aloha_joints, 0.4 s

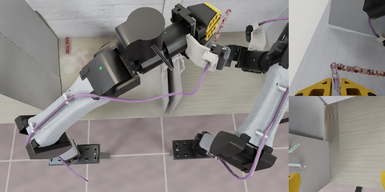R joints -32 80 94 -84 -33 -20, 274 -329 291, 52 31 -79, -1 -93 -37, 93. L joints -62 102 128 -24 -1 75, 241 -188 540, 49 -87 2, -21 -14 -97, 6. Camera -28 -31 878, 30 -2 -95, -5 -100 0
[-1.081, 1.781, 2.227, -0.424, -0.019, 1.311, 0.06, -0.565, 1.399, 1.634, -1.473, -0.570, -0.345, 1.00]

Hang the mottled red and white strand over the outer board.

[-1.063, 1.615, 1.937, -0.727, -0.011, 1.116, 0.00, -0.565, 1.399, 1.634, -1.473, -0.570, -0.345, 1.00]
